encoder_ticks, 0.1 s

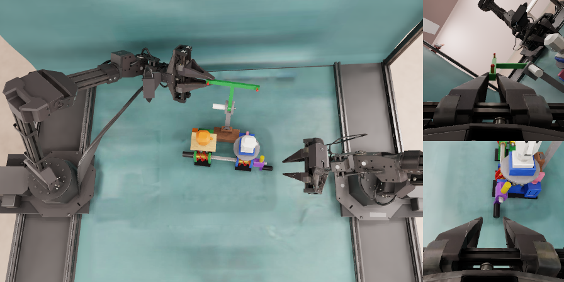R joints -17 -26 80 -34 -21 24, 41 -209 85, 5 80 -59, 100 -6 0, 31. L joints 50 23 16 71 -79 9, 244 15 237, -33 -93 14, -57 8 -82, 9. Camera -159 -6 1039, 28 2 -96, 1 -100 -1
1858,1754,2958,1662,1814,2327,31,2616,2308,2234,2853,1144,2151,9

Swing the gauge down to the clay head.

1859,1760,2957,1674,1817,2325,31,2616,2308,2234,2853,1144,2150,0
